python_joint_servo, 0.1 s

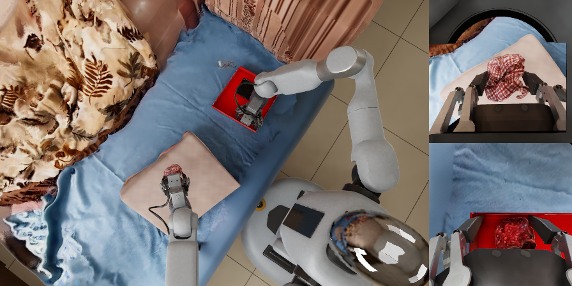R joints 26 38 -108 81 39 4 -36, 419 -265 29, -1 39 -92, 100 5 1, 94. L joints -16 -34 72 -108 -78 30 -14, 538 119 196, 53 -38 -76, -69 -72 -11, 71. Camera 345 104 1517, 10 -14 -99, -83 -56 0
right.servo_j([0.455, 0.666, -1.881, 1.415, 0.685, 0.064, -0.634])
right.gripper.move(0.094)
left.servo_j([-0.284, -0.599, 1.256, -1.886, -1.366, 0.526, -0.251])
left.gripper.move(0.071)

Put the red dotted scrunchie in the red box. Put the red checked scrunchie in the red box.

right.servo_j([0.449, 0.680, -1.875, 1.507, 0.692, -0.005, -0.579])
left.gripper.move(0.030)
